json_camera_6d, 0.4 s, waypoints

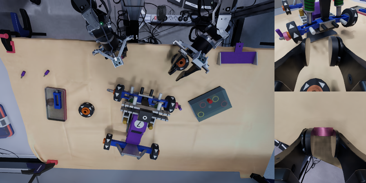R -73 -150 639, 21 26 94, -93 34 11, 27. L 138 -59 557, -62 72 32, -78 -60 -18, 29. Camera 679, -2 34 -94
{"right": {"position": [-0.073, -0.150, 0.639], "rotation": [0.291, 0.905, -0.310, -0.934, 0.338, 0.112], "gripper": 0.027}, "left": {"position": [0.138, -0.059, 0.557], "rotation": [-0.058, 0.361, -0.931, -0.781, -0.597, -0.183], "gripper": 0.029}}

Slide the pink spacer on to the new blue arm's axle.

{"right": {"position": [-0.121, -0.087, 0.638], "rotation": [0.655, 0.552, -0.516, -0.674, 0.735, -0.069], "gripper": 0.000}, "left": {"position": [0.138, -0.059, 0.557], "rotation": [-0.059, 0.362, -0.930, -0.781, -0.597, -0.182], "gripper": 0.029}}
